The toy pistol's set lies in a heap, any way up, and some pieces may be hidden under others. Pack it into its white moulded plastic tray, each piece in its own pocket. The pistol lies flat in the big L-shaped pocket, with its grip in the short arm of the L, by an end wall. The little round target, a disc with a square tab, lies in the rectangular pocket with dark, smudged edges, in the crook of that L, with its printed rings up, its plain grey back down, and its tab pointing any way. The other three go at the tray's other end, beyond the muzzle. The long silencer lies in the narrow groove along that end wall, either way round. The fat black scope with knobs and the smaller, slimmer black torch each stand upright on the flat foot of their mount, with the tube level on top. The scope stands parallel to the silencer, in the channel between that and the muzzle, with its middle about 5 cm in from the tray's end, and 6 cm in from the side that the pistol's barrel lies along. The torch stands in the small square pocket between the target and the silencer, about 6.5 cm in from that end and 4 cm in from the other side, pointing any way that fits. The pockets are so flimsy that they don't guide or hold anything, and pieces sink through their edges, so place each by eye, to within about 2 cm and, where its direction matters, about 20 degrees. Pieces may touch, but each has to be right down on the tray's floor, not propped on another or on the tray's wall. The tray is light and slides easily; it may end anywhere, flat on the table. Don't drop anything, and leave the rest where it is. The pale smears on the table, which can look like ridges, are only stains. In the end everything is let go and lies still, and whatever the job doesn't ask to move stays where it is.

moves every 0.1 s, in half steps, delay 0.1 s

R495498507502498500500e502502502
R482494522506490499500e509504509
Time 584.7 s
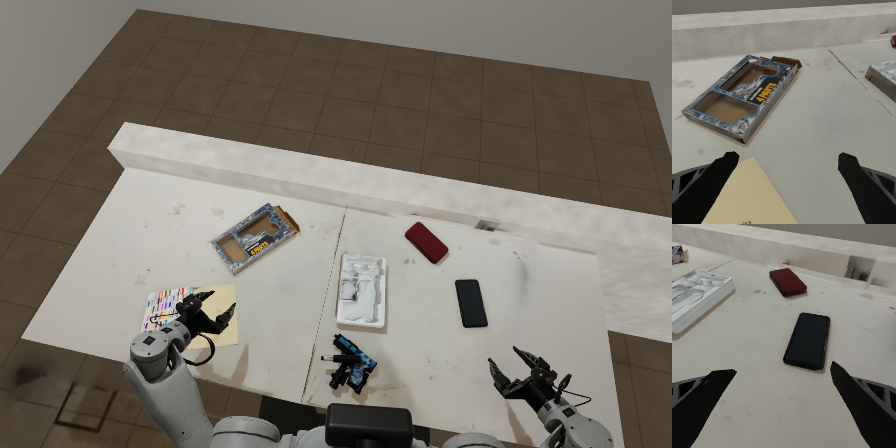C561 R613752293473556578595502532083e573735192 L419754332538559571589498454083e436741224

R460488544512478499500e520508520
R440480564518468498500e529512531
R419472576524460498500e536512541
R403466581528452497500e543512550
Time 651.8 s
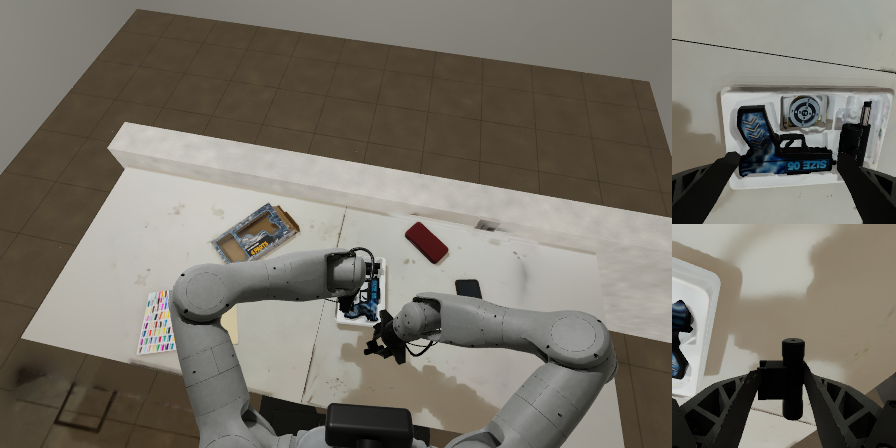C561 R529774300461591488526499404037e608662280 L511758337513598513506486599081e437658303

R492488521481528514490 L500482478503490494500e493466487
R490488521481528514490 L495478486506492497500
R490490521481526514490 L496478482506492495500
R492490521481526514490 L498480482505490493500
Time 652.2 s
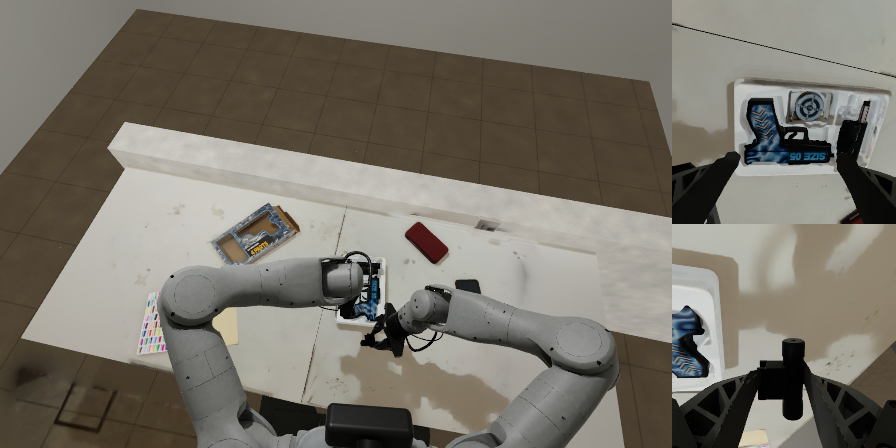C561 R526771304449584485507487401037e611666278 L511755333516597517499483598081e434654300

R492490521479526514490 L500482478503492494500e491470485
R492488519477524514490 L500482478501492494500e499458484
R492490521477524514490 L495478484506492495500
R492490521477524514490 L499478484505492493500
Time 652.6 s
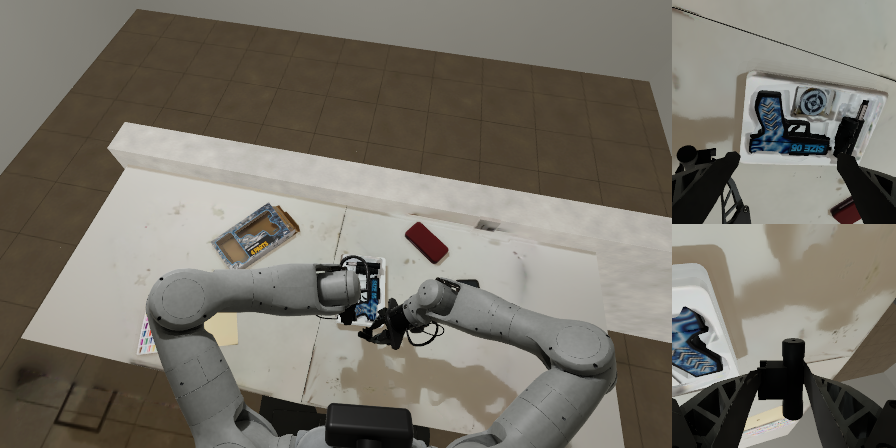C561 R524768308437576482492471405037e612670278 L511751329519596521491480598081e431651298

R492490521475522512490 L500480480503492494500e494468482
R492490521475522512490 L500480480503490494500e502458482
R492490521475520512490 L494478482506492495500
R492492517473518513490 L498480482506492495500
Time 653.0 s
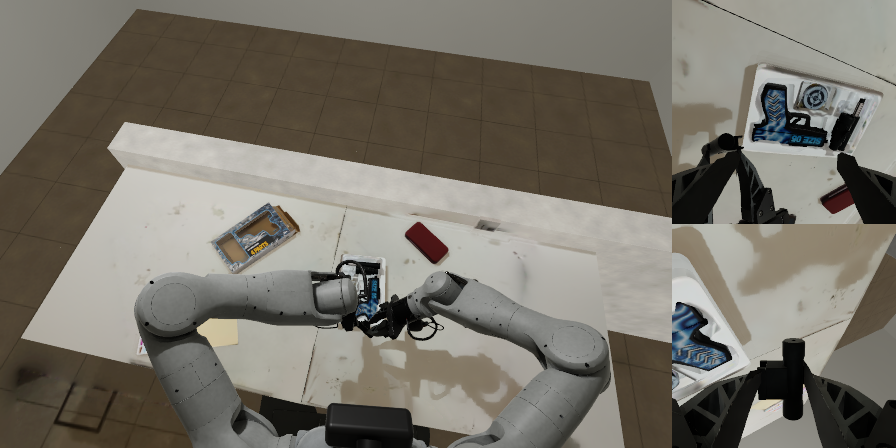C561 R522765312427565480481453414037e612673278 L512747325522594525483479596081e430646295

R490492519473518513490 L500480482503492494500e494474482
R492492517473518511490 L502482480503492494500e498470482
R495496513482510506490 L495488490504496498500
R495498511484508505490 L499490488502496496500
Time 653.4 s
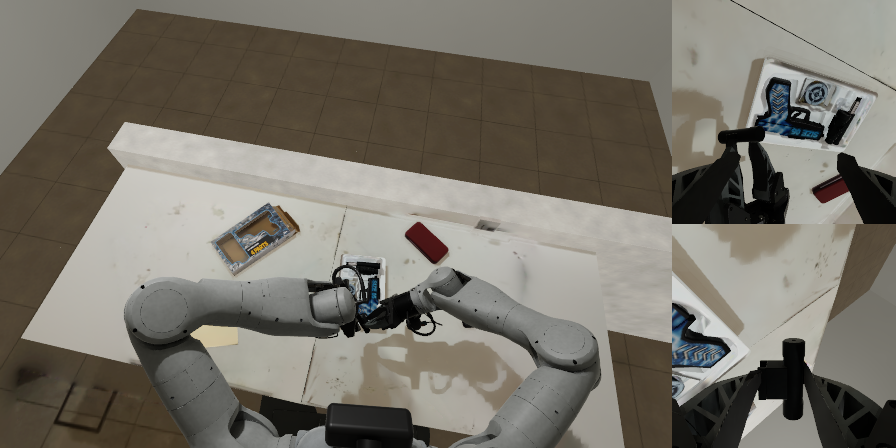C561 R520763315419555479476436427037e611677280 L512743322524593529477477595081e428642292

R493494511481510508490 L499488486502494496500
R495496511481510508490 L501488484502494496500e499482488
R493496513482508506490 L503492488504496496500e501484490
R493496511482508506490 L501496490504496496500
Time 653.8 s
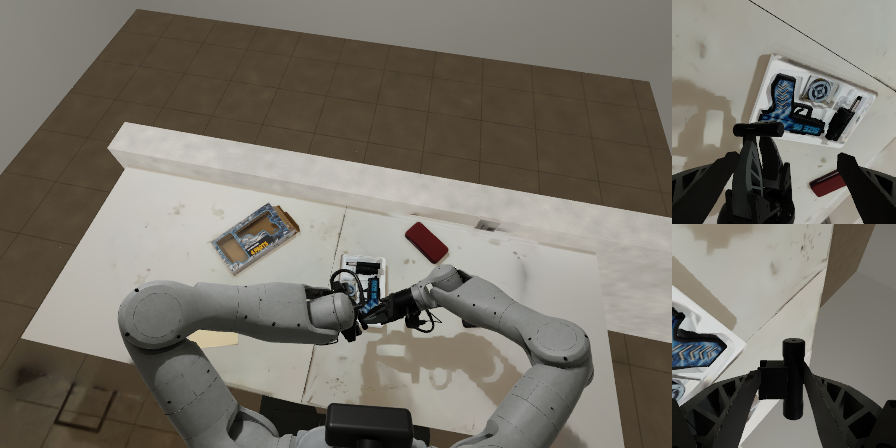C561 R519761317415548478475426437037e609680281 L512741320526591531472476593081e428640290

R493494511483508508490 L503498486502496496500
R497498506486506505490 L501498490
R497500506488504503490 L502502496500498498500
R497498506488504503490 L502506502
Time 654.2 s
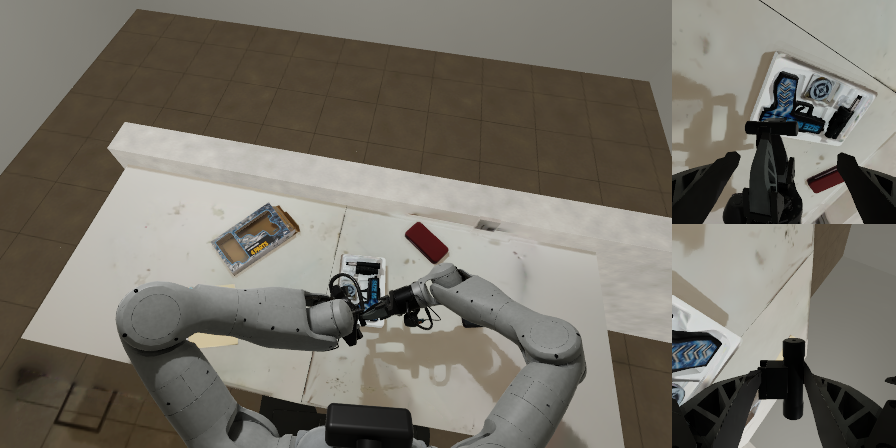C561 R518760319412541477476419447037e607682282 L513741318528590533470476592081e427639290

R497498506488504503490 L500510500
R496498504488504503490 L500510502
R494498505490504505490 L502510504
R494498505490504505490 L502510504
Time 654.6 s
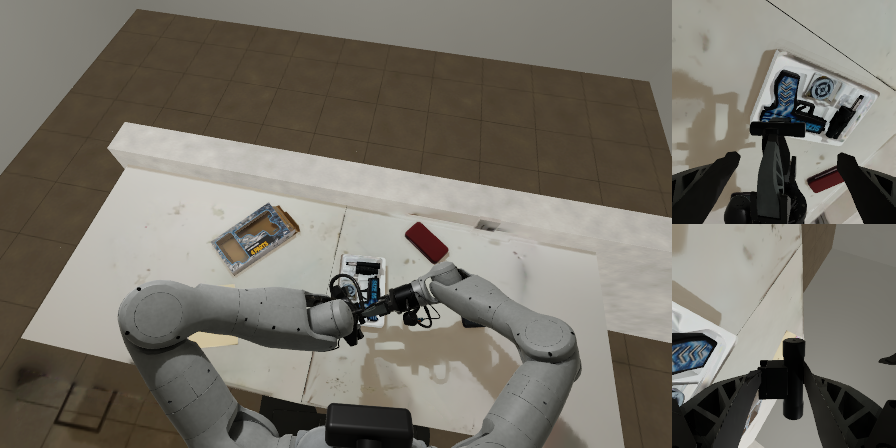C561 R517759320410537477477414454037e606683283 L513742318528590533469476592081e428640290

R496498504488502503490 L500510504
R497498506490502503490 L500510504
R497498506490504503490 L500510504
R496498504488504503490 L500510504
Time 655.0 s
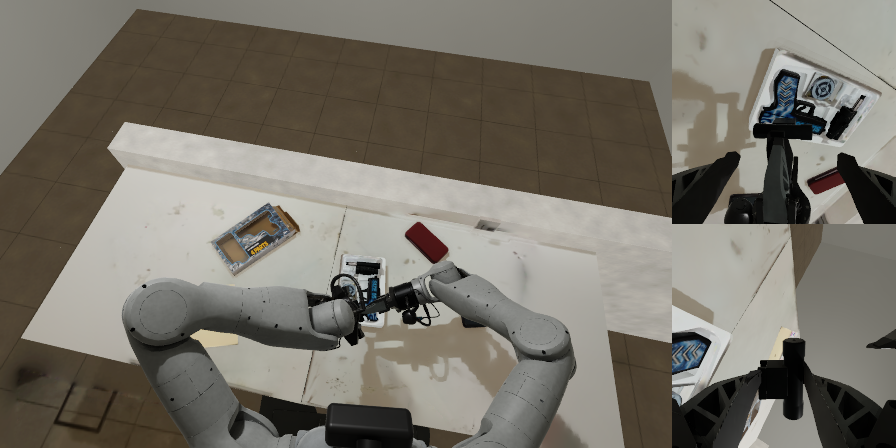C561 R517758321409533476478411461037e605685284 L514744319528590533469476592081e429641291

R496498504488502503490 L500508504
R496498504490502503490 L500508504
R496500504492502503490 L500508502
L500506502
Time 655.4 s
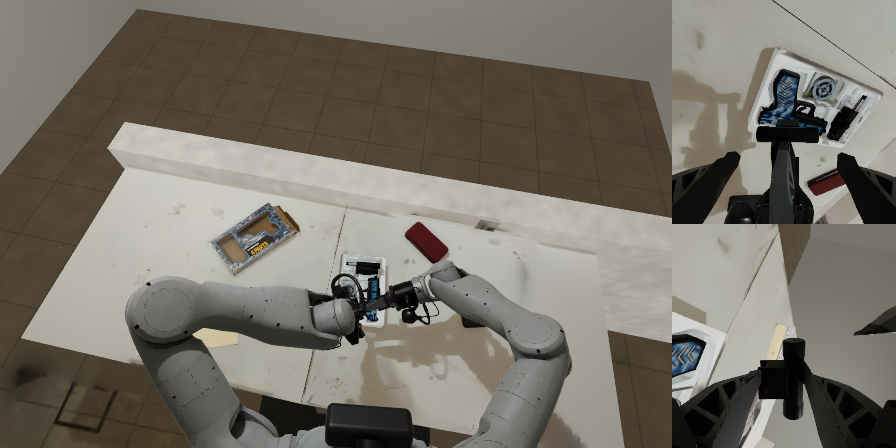C561 R516757322407529476480408468037e604686285 L514745319528590533469476592081e430642292

hold
hold
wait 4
L500508504502498500500
L501516508500496502500
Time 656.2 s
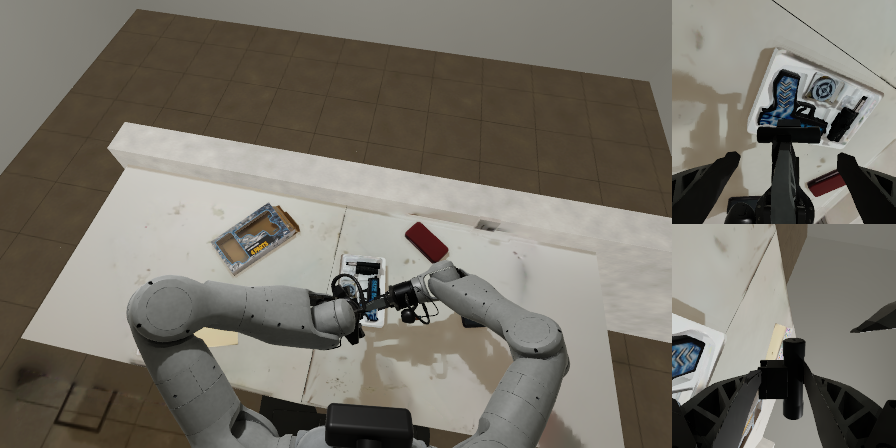C561 R516757322407528476480407469037e603687285 L514746320528590533469476592081e430642293

L501522506
L503520506498496502500
L500518504
L502514504498498502500
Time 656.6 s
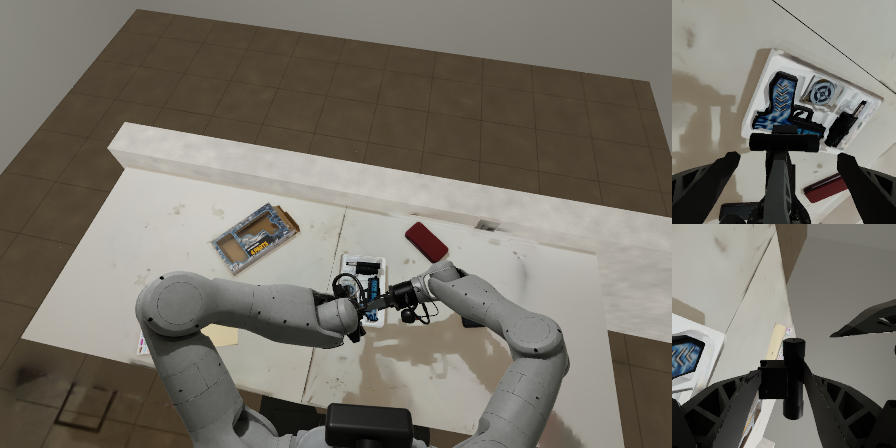C561 R516757322407528476480407469037e603687285 L514749321526590534467476591081e433644295

L500510504
L502510504
L502510502
L502510502
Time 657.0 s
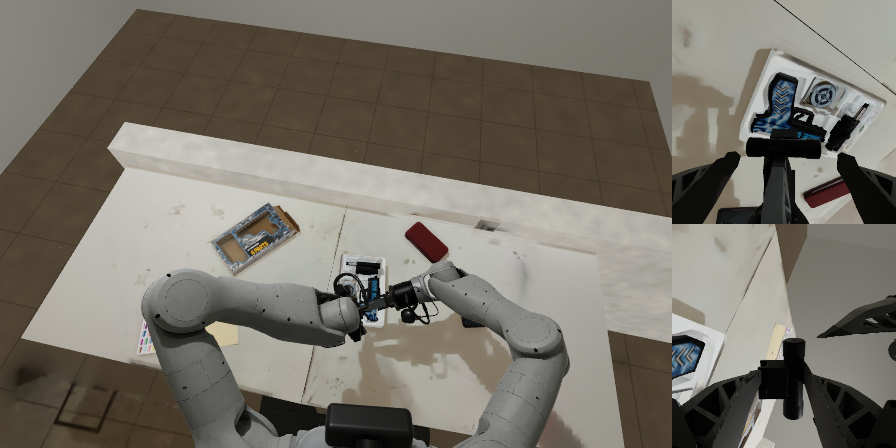C561 R516757322407528476480407469037e603687285 L515751322525591533466476591081e434645296

L502510502
L502510504
L502510504
L502510502
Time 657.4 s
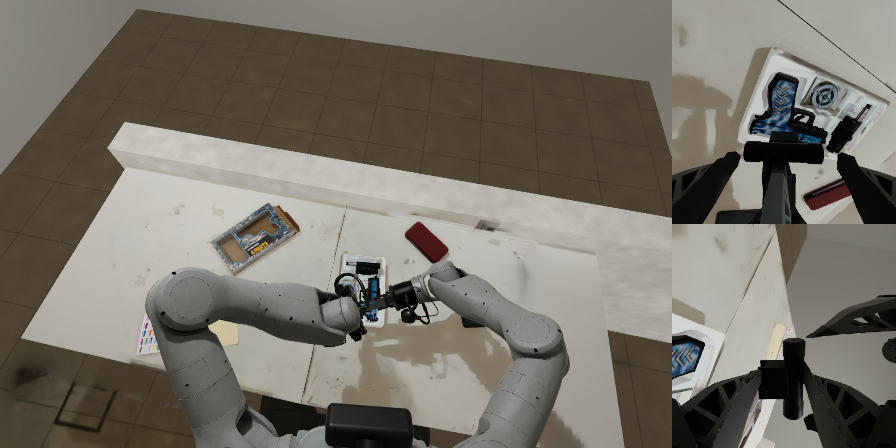C561 R516757322407528476480407469037e603687285 L515753323525591533466476591081e435646297

L502510502
L502510502
L502510502
L502510502
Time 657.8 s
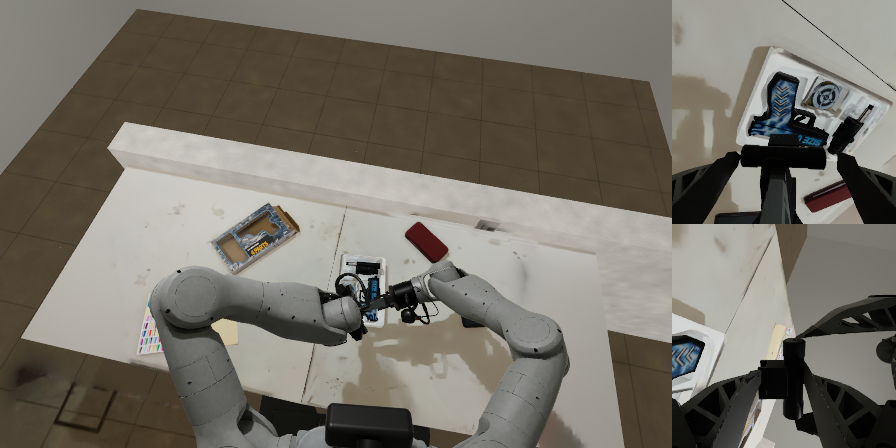C561 R516757322407528476480407469037e603687285 L516755323525591533466476591081e436647298

L502510504
L500506502500500500460
L500502500500500500460
L500500498500500500460
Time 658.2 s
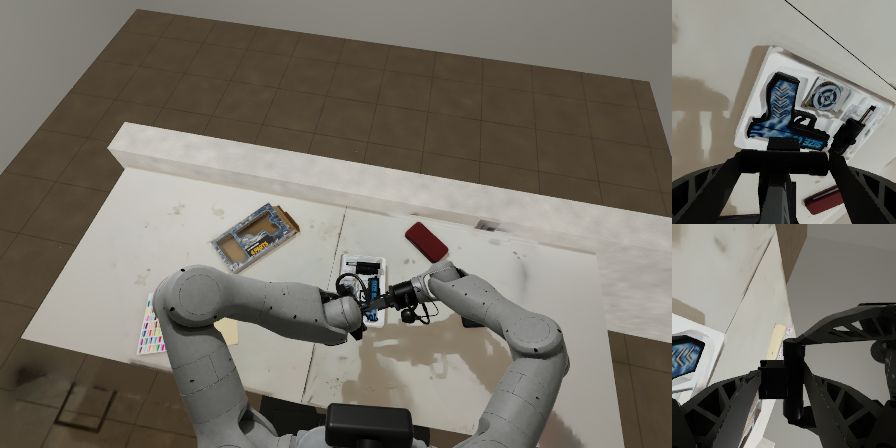C561 R516757322407528476480407469037e603687285 L516756324525591533466476591066e437648299

L500500500500500500460
L500500500500500500460
L500500498500500500460
hold
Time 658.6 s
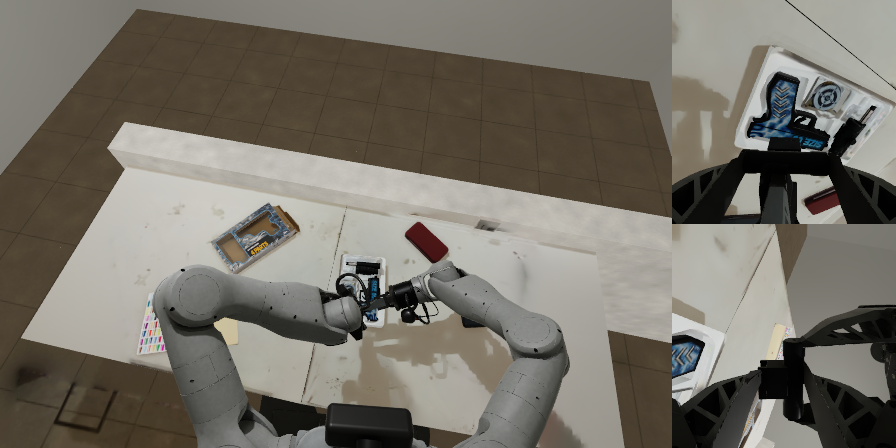C561 R516757323407528476480407469037e603687285 L516756324525591533466476591063e437648299

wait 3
R500500500500500500516
R500500500500500500516
R500500500500500500514
hold
hold
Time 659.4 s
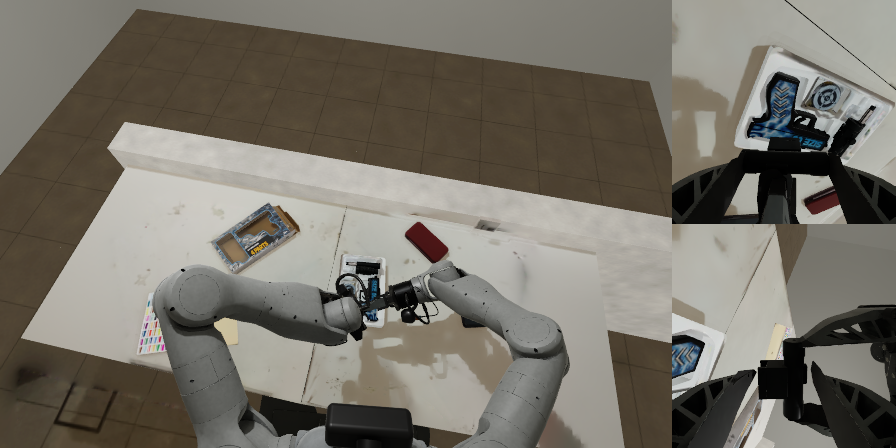C561 R516757323407528476480407469051e603687285 L516756324525591534466476591063e437648299

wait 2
R506498501
R512496503
R523496506
R529494511
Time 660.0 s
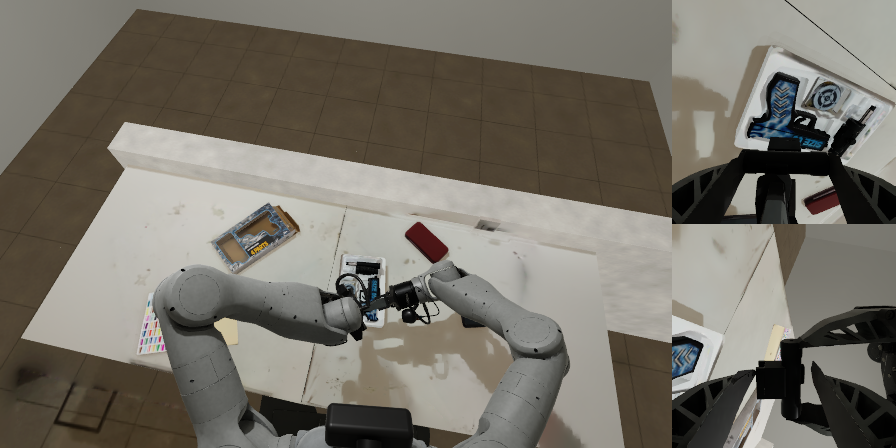C561 R517757322407527475481407469051e603687285 L516756324525591534466476591063e437648299

R531492511
R529492511
R531494509499502494500 L499504510498500502490
R531496507499504490500 L498510520496502504490
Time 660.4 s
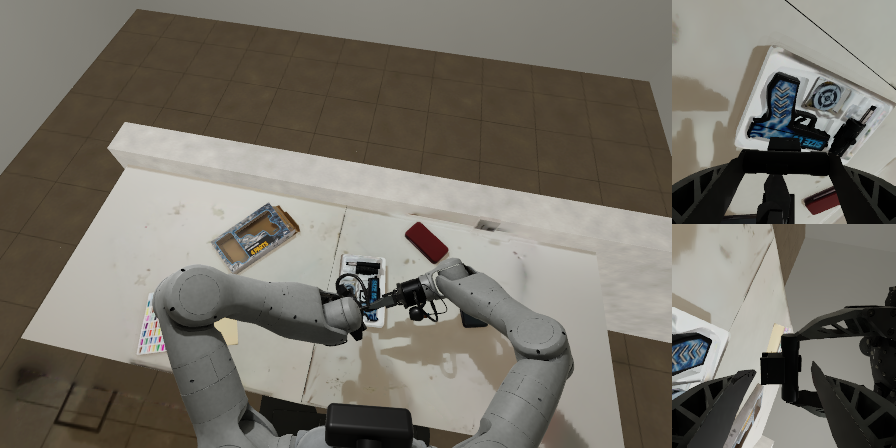C561 R522755324407528475480407470051e605686284 L516757324525591533467476591063e437648299

R531498505497504484500 L499512532496502504490
R530500499494504482500 L497514530494502505490
R528496501496504482500 L497514530494502505490
R530496501496504482500 L497514530496502504490
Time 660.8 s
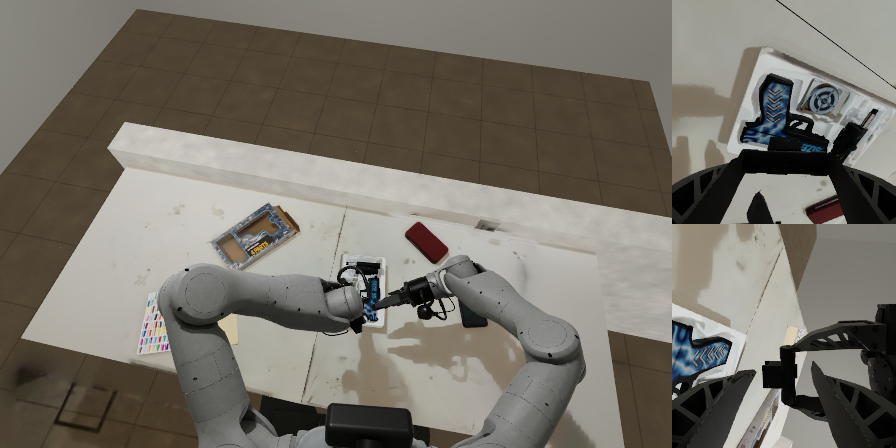C561 R528756324410538477469409473051e608681282 L516759328523593529469479593063e439649300

R528496501496504482500 L497514530496502504490
R530498501496504482500 L497514528496502504490
R528496499496506482500 L497512530496502504490
R528496501496506482500e503458494 L497514528494502505490
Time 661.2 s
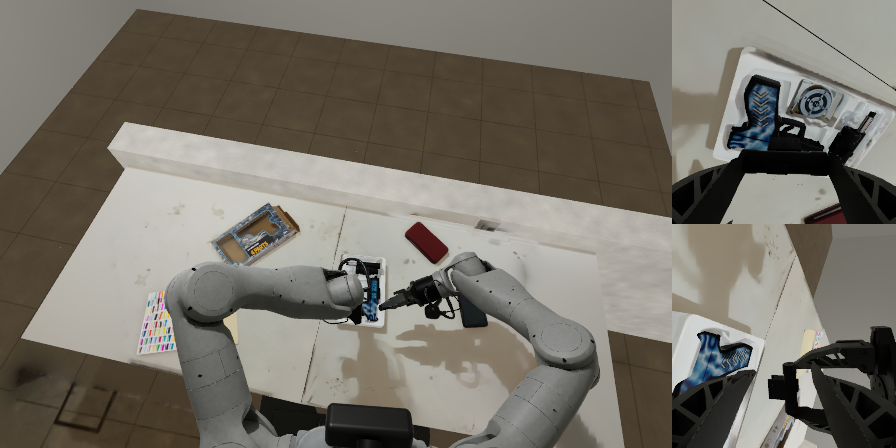C561 R534756324415548478456413478051e610676280 L516761333521595525471482594063e442650301

R528496499496506482500e500454498 L497514530496502504490
R530500499496504480500 L497514528496502504490
R530498497496506482500 L497514528496502504490
R530498501496506482500 L497514530496502504490
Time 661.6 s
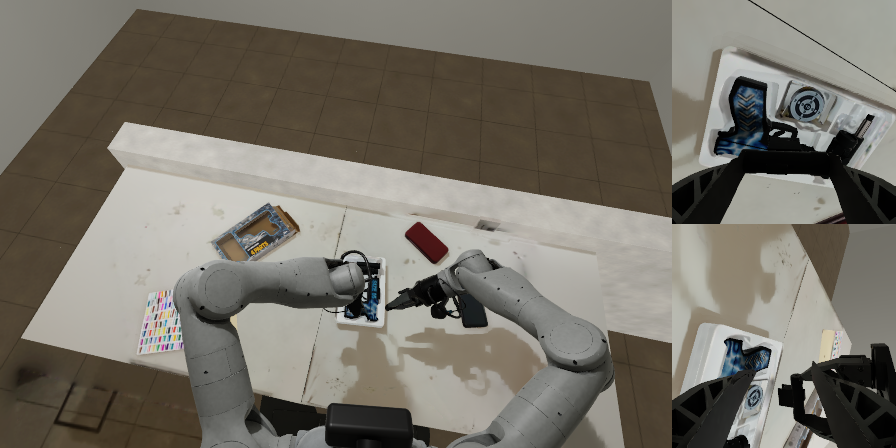C561 R540756324421558479444419483051e611669279 L515764338519596521473485595063e445652303

R530496499496506482500e494456499 L497514528494502505490
R528496501498508482500e488448501 L497514528494502505490
R530500499498506480500 L497514530496502504490
R530500499498506482500 L497514530496502504490
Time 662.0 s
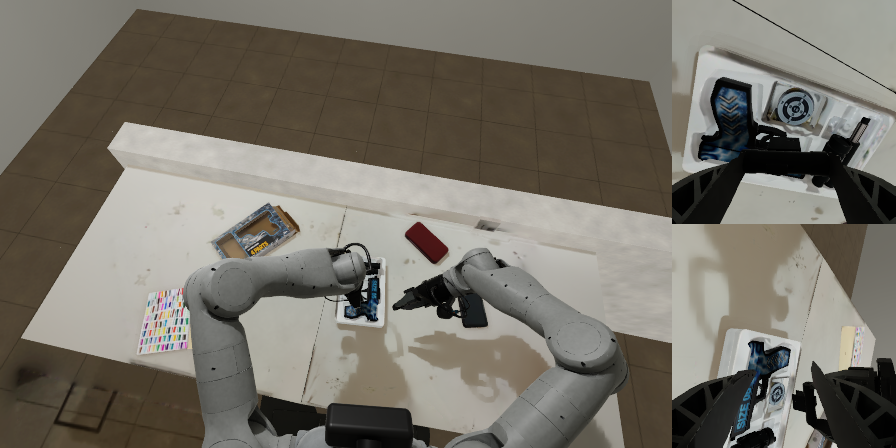C561 R546756324428567482434426488051e611662277 L515767343517597516475488596063e449653304

R528498499498506482500 L497514528496502504490
R528496499496508482500e480450502 L497514530496502504490
R530496499496508482500e472446507 L497514528494504505490e535508507
R532500499498506482500 L497514528496502504490e535508505
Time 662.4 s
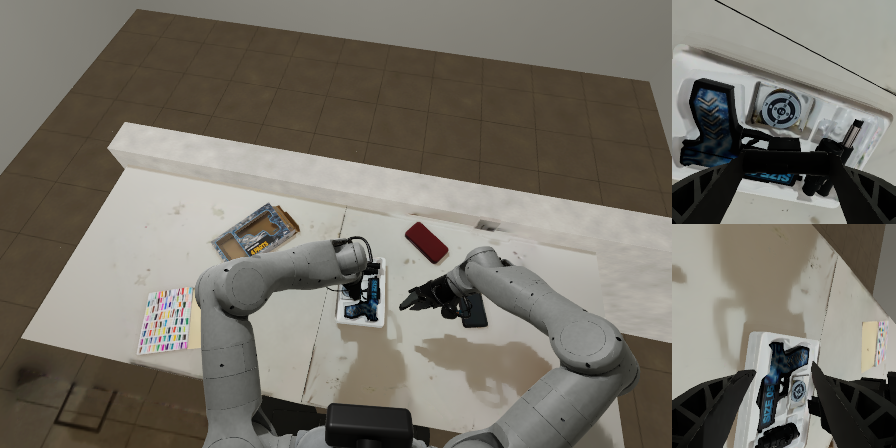C561 R551756324436575483425435494051e609655277 L515769348515598512477492597063e453656306

R520500500501504488500 L496508520
R516498501501504490500e478468504 L498508518498502504490
R518498500499506488500e471462507 L498510520
R522498500499506488500 L498510522498502502490
